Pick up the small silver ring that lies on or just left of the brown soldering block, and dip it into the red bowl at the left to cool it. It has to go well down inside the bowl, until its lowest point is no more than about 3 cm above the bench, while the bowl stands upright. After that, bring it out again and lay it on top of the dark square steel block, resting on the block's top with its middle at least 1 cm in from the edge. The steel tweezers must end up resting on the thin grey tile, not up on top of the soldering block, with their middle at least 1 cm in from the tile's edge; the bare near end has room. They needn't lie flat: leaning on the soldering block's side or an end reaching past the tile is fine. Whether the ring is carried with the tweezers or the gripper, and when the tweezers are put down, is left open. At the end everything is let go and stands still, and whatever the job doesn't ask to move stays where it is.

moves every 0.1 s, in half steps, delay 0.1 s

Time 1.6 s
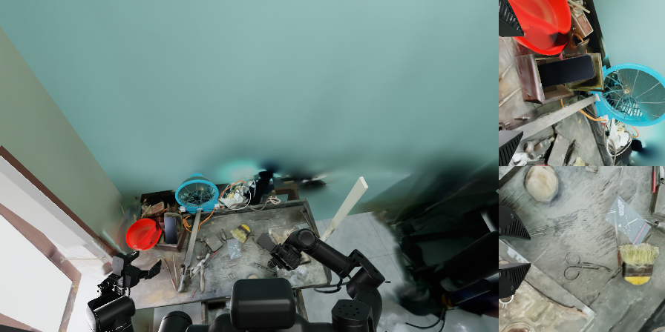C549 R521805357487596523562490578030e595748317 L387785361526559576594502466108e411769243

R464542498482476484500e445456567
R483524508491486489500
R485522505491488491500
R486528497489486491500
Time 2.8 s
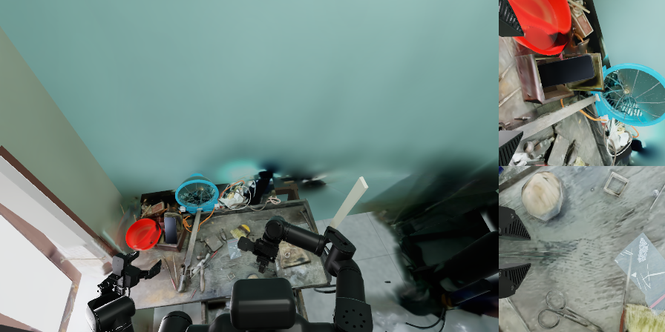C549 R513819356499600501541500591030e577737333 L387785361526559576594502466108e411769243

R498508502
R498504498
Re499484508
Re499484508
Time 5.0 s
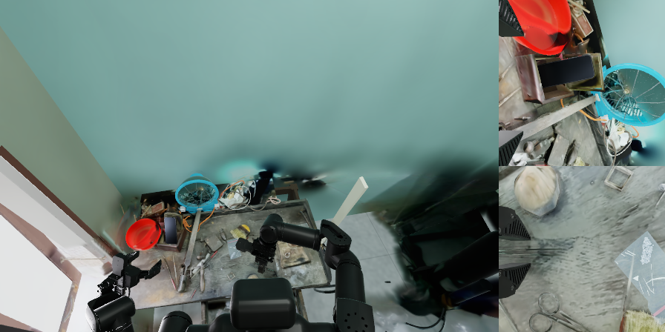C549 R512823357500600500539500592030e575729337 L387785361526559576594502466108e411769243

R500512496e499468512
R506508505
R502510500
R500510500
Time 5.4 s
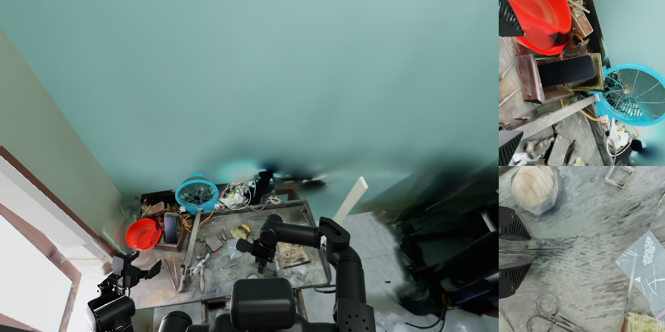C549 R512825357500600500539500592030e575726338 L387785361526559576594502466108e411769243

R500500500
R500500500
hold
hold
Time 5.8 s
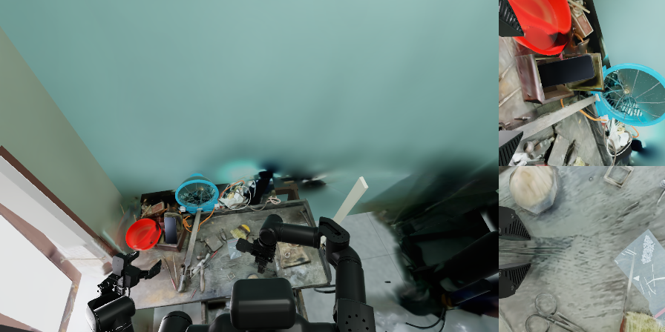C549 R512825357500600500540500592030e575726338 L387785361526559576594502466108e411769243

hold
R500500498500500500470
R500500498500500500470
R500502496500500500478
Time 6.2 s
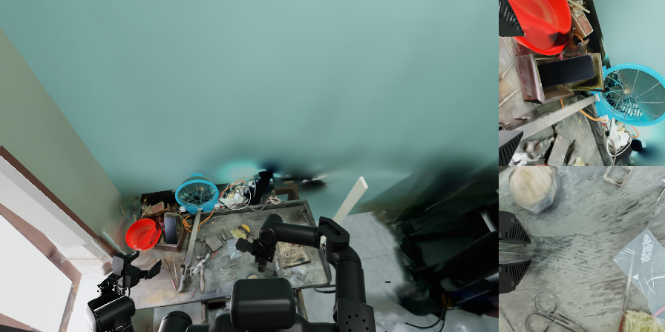C549 R512825358500600500540500592015e575726338 L387785361526559576594502466108e411769243

R500502496500500500492
R500500498500500500492
R500500498498500500492
R500486498498498500492
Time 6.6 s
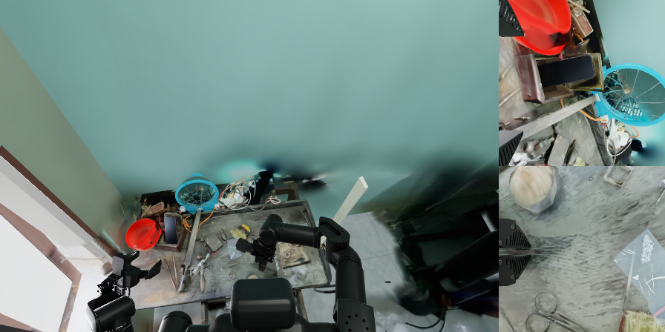C549 R512825357500600500540500592008e575726338 L387785361526559576594502466108e411769243

R502470500500494500492
R506450503502492500492
R514438503502490500492e521440512
R530442499502490502492e535434508
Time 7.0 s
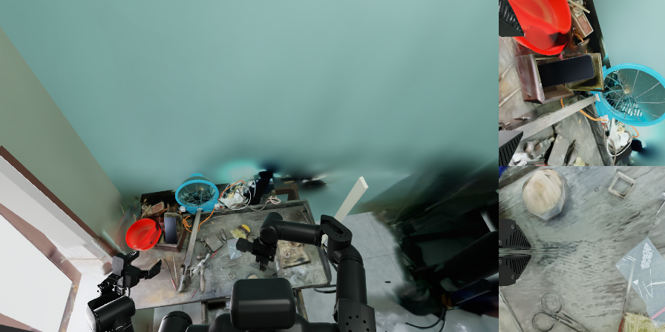C549 R513817355500600498535502594008e578721339 L387785361526559576594502466108e411769243

R546450499504490500492
R559470490502490498492
R560482484502488500492
R564492484502490500492e562470480
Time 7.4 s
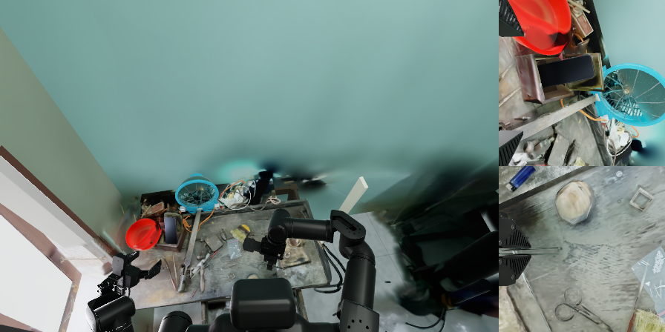C549 R524811353500600500528500596008e588713337 L387785361526559576594502466108e411769243

R564494484500490500492e558464480
R566496487502488500492
R564496486502490500492
R562500480500490500492
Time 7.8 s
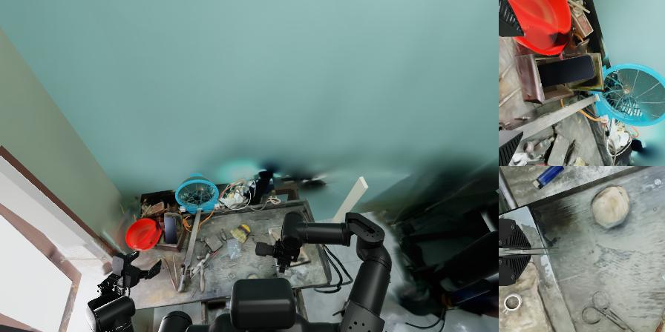C549 R537811349500600499520501598008e600709332 L387785361526559576594502466108e411769243

R564500482502490500492e556474466
R560512484502490500492e550476467
R549518489502492500492
R535518490500494500492
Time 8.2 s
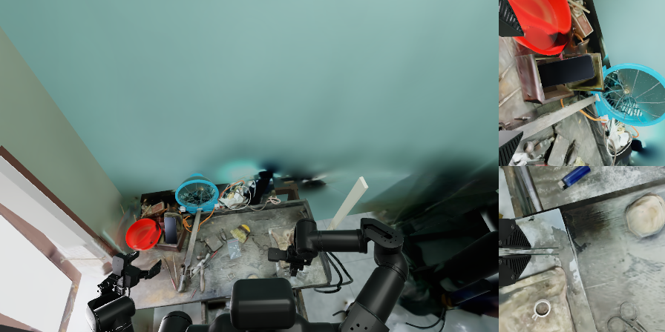C549 R548813346500600500514500599008e609707326 L387785361526559576594502466108e411769243

R521520494500494500492
R512522499
R508522497500496500492
R506520497
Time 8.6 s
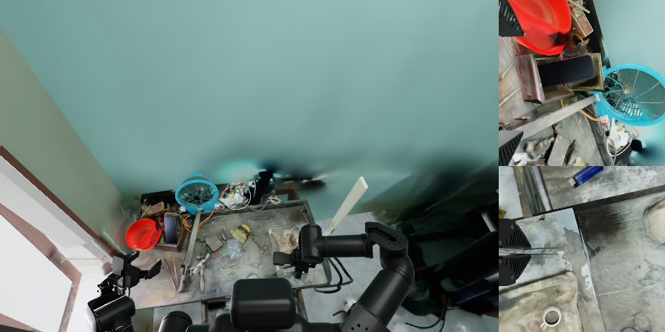C549 R551817345500600500510500599008e612707324 L387785361526559576594502466108e411769243

R506516499
R504508500
R502508500500498500492
R500510502
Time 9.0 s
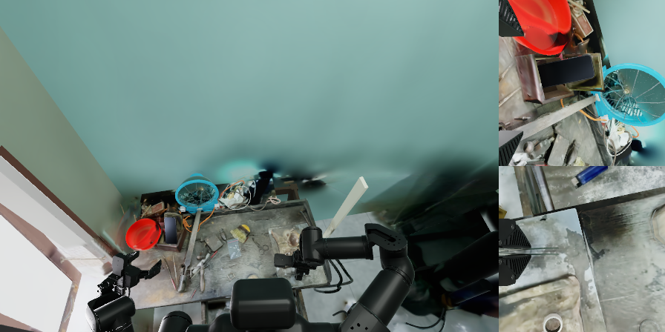C549 R552820345500600500509500600008e612708324 L387785361526559576594502466108e411769243

R500514500500498500492
R500514502
R500508502
hold
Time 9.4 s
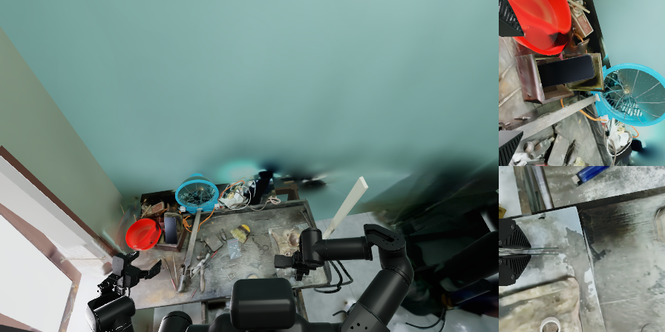C549 R552822345500600500508500600008e612709324 L387785361526559576594502466108e411769243

hold
hold
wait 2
R498500500500498500522 L516500500500506500460
R498500500500498500522 L534502501498510502460
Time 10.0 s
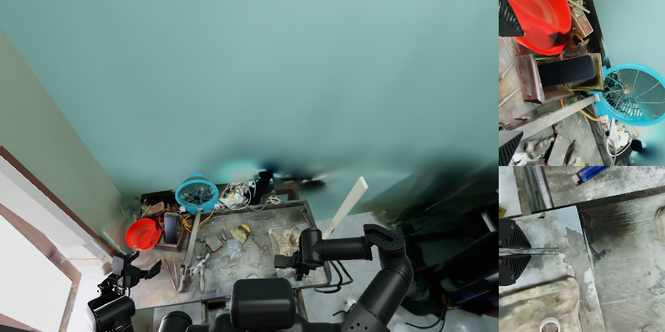C549 R552822345500600500508500600010e612709324 L388785361527559576594502465104e411769243

R500498500500500500519 L556502502496516504460
R500498500500500500508 L566504503496520504460
R500484500502502502500 L572504501496522504466
R500468502504506504500 L572506501496524504475
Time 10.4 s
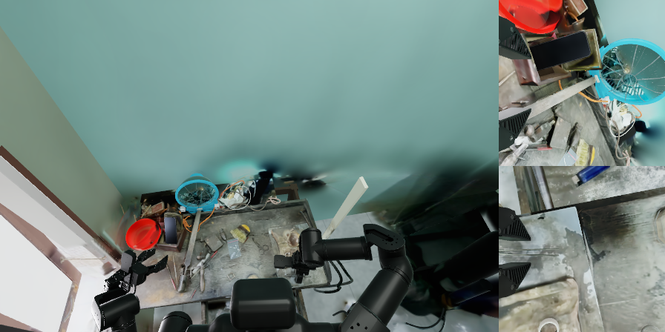C549 R552821344499600500508500600029e613708323 L400785361535561571588503453052e409768243

R504448504503508508500 L572504501496524504487
R506438505503510510500 L572504501496522504495
R516434504505512513500 L574504502496522504500
R524434502505512513500 L574504502496522504500
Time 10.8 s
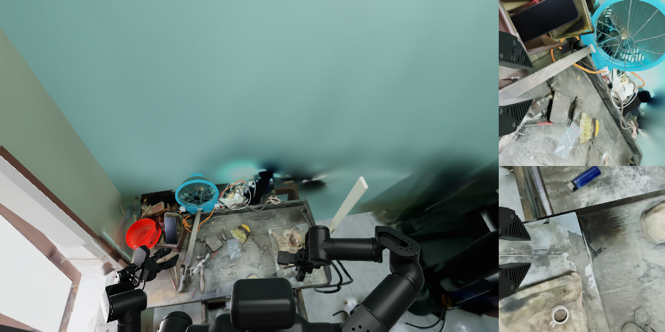C549 R553811344492600502515499599029e620704315 L414786362544564562580504440039e405767245

R536442504505512511500 L572502503496522504500
R544448507505512511500 L572502503496524504500
R552460501505512513500 L572502503496524504500
R558468500505514513500 L574502502496522504500
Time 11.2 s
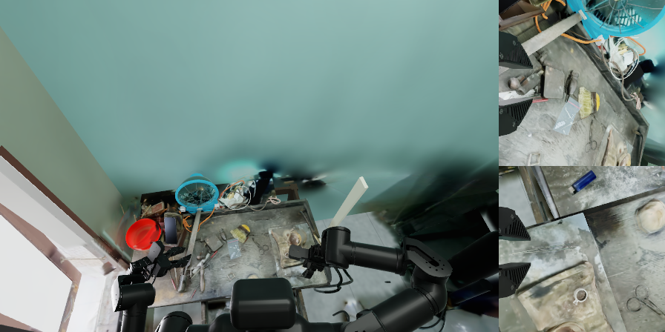C549 R562800345484599505523498597029e630702299 L429787362552568553569503428039e401765249

R563478494503514512500 L574500502498522504500
R565484497503512512500 L572500503498522504500
R567488495503514512500 L572502505496522504500
R567488495503514510500 L572502505496522504500
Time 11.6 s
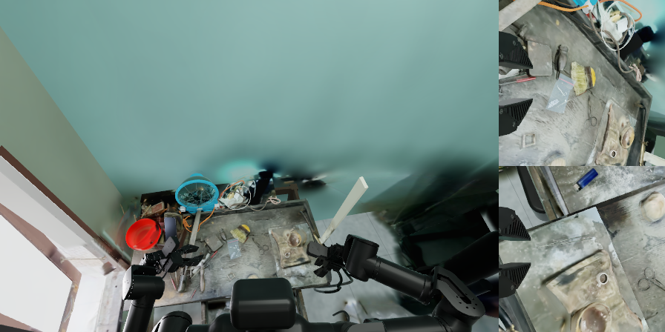C549 R574796344476597509531498595029e636706277 L443788363557570542557502418039e397764257

R565490495503514510500 L572502503498524504500
R567490497503514512500 L572502503498524504500
R557492496501512510500e497490435 L572502501496522504500
R549494497501510506500e497484455 L572502501496522502500
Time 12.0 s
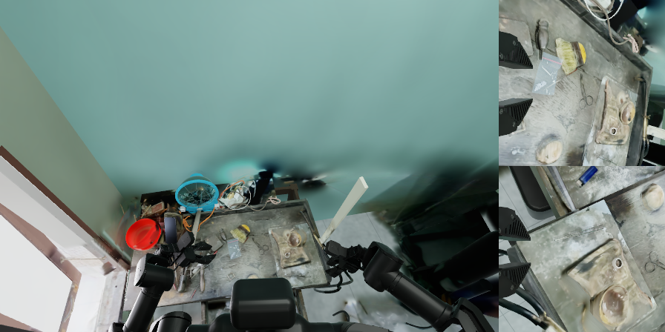C549 R586794344470594513539499592029e637708261 L457788363561573531544502410039e395762268

R527498495 L572502503496522504500
R513502495 L570502503496520504500
L570500505497514506500
L570502505499508506500
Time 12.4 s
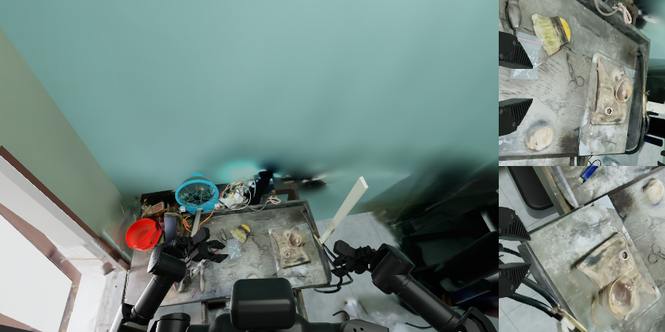C549 R589793343469594514541500591029e636707257 L471789364562575521532500405039e397762280

L574500504499508506500
L574500502499508506500
L572500505499506508500
L572502503499506508500
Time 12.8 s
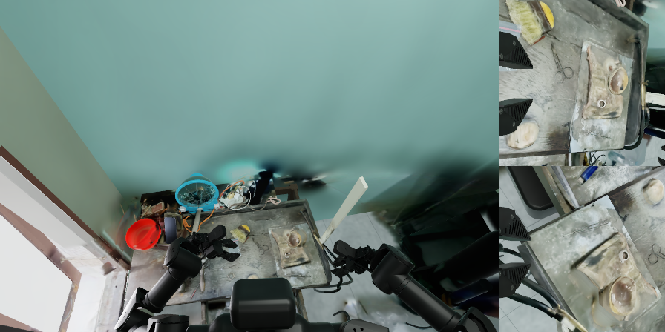C549 R589793343469594514541500591029e636707257 L485790364560578518528500404039e402762292

L572500503499508506500
L570502503499508506500
L570502507499506508500
L570502505499506508500
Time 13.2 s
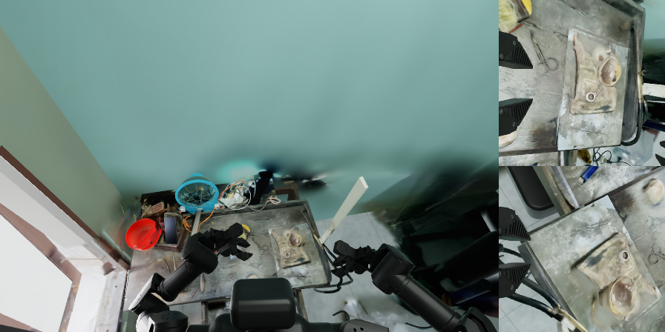C549 R589793343469594514541500591029e636707257 L499790365557581514524500403039e411762303

L570502505499506508500
L568506505499506508500
L570508505499506508500
L568512505499504508500
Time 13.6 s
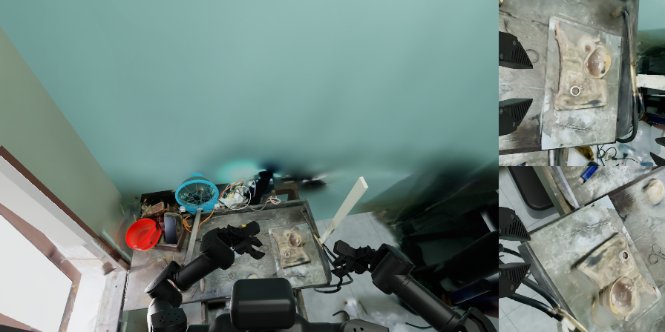C549 R589793343469594514541500591029e636707257 L514791365553584511520500402039e422760313

L566516505499504508500
L564520505499506508500
L562526506499506508500
L562528506499506508500
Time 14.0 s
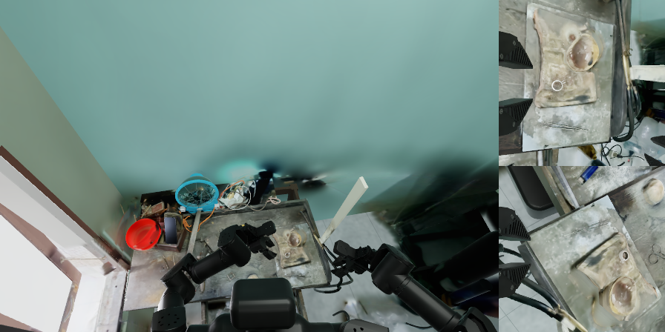C549 R589793343469594514541500591029e636707257 L527795366549587508516500401039e434758319

L558536504499506508500
L552536505499504508500
L530526503
L524524504500502504500
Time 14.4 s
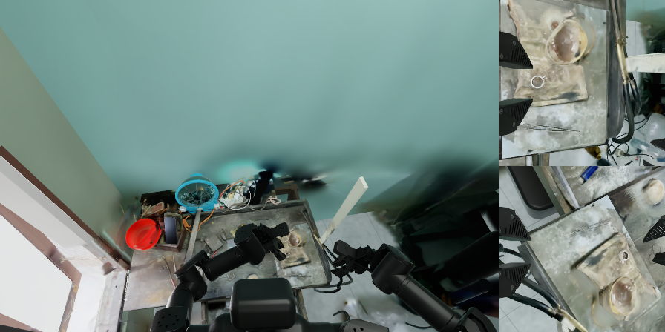C549 R589793343469594514541500591029e636707257 L537801366545589506513500401039e444757321

L521526506
L522526502500502504500
L516524502
L510516501500502502500
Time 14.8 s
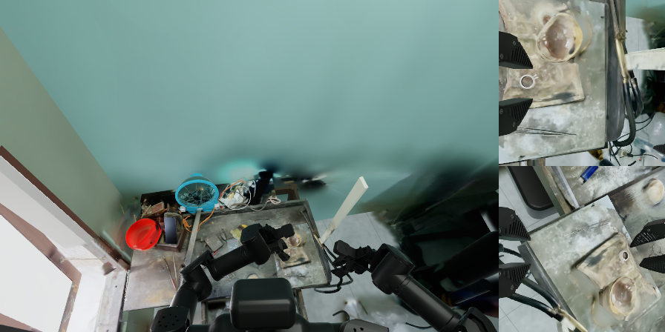C549 R589793343469594514541500591029e636707257 L541806367544590505512500401039e448757321

L506512501
L506514499500502502500
L506514499
L506512501
